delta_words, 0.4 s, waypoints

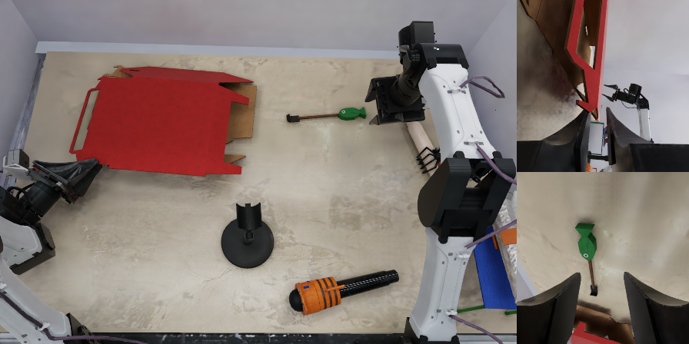R 292 769 509, 6 97 24, 10 24 -97, 53. L -335 781 366, 49 7 87, -1 -100 8, 16. Camera 862, 3 91 41, 100 -3 0

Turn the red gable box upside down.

R left 16 down 8 away 19 tipaway 2 ccw 1 tipleft 4 close 1 L left 2 up 2 away 2 tipaway 1 open 1
